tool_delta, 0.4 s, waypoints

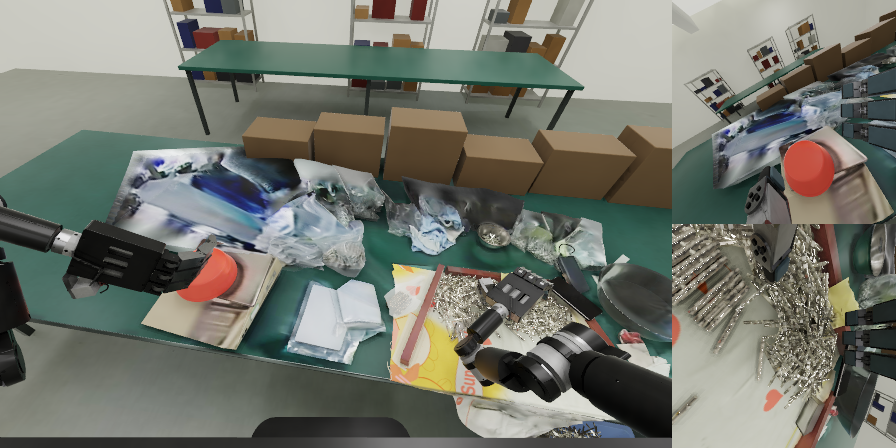R 565 851 522, 16 98 6, -99 16 3, 114, tips -112 -42 144, -162 -174 129, -137 -196 130, -110 -215 123. L -412 512 435, -30 34 89, 95 2 32, 114, tips -112 41 144, -161 174 130, -136 197 129, -109 215 122. Base. Camera 896, 1 70 72, 100 -1 0

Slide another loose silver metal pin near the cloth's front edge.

R503501502500500500500t501500500i500500500m501501501r501501500 L500499499500500501500i501499500m501499500r500500500 B500500500
